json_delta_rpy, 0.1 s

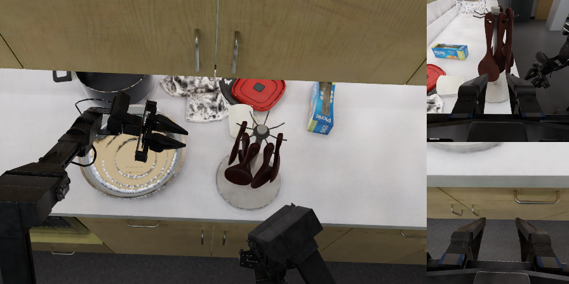R 299 -155 -57, 66 0 -75, 1 -100 1, 49. L 474 81 244, -5 -98 -20, -100 5 1, 29. Camera 59 4 1021, 47 0 -88, 4 -100 2

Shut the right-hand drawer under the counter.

{"done": true}
